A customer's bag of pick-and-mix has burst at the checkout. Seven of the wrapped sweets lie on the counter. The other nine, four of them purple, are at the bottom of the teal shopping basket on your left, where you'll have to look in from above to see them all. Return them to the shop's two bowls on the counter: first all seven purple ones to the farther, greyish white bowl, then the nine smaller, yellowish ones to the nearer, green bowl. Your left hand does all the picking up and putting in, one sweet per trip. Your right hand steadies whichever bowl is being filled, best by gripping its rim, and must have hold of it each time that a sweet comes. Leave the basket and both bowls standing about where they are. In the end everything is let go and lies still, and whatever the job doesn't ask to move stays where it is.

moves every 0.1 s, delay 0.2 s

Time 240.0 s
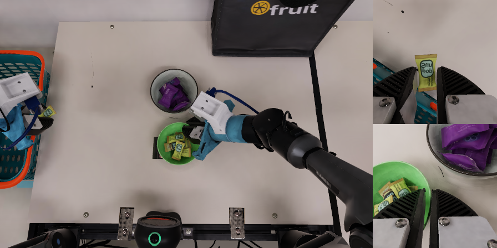C574 R498668299436574522550517585007 L417651301525594524554508416022

L585488485503504488490
L585490485503504488490
L585490485503504487490
L584493484502503487490
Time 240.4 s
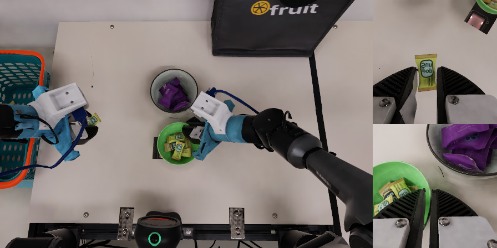C574 R498668299436574522550517585007 L445650296537590524549503413022

L583495484501503488490
L577506483500501489490
L571516482499500490490
L551526485498497494490
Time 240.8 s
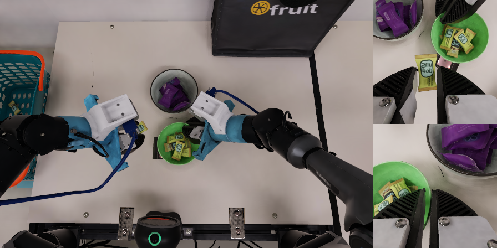C574 R498668299436574522550517585007 L472650291548584524544500410022

L534531488498496497490
L516526493498495499490
L507520496499496500490
L504508498
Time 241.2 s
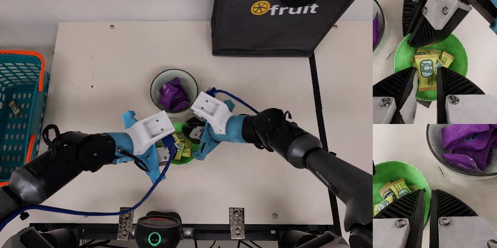C574 R498668299436574522550517585007 L488660286551583522546496411022

L503500499
L503496499
L503495499
L503495499
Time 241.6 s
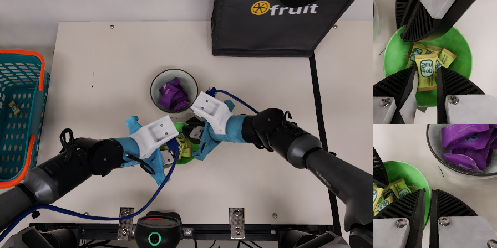C574 R498668299436574522550517585007 L488665285549584523548496412022

L503495498
L503496498
L502496499
L502496500
